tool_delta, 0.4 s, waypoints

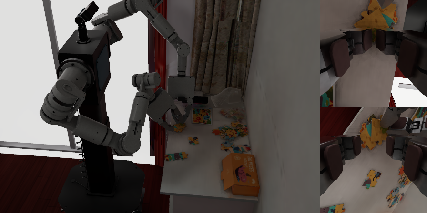R 90 1233 1620, 46 83 31, 70 -56 45, 59. L 118 1266 1684, -1 96 -29, -100 -1 1, 21. Camera 1284, 0 56 83, 100 0 0

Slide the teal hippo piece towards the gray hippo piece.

R501517531500500500468 L500500500500500500501
